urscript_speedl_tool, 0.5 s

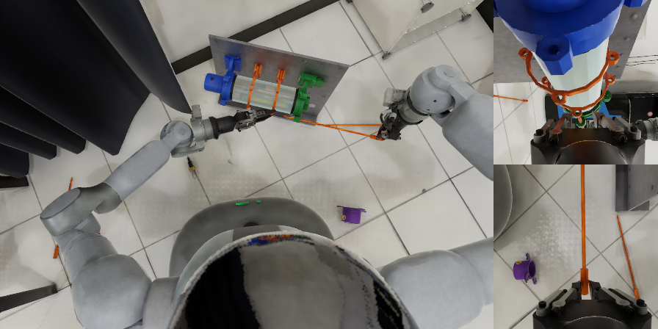R 400 938 262, -2 100 -7, 23 7 97, 12. L 74 942 336, 96 8 28, 8 -100 2, 31. Camera 1268, 0 98 18, 100 0 0

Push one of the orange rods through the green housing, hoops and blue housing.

speedl(in_tool([0.043, 0.002, -0.001, -0.02, -0.02, 0.02]), a=5) # right
rq_move(255) # right
speedl(in_tool([0.000, 0.000, 0.000, 0.00, 0.00, 0.00]), a=5) # left
rq_move(176) # left
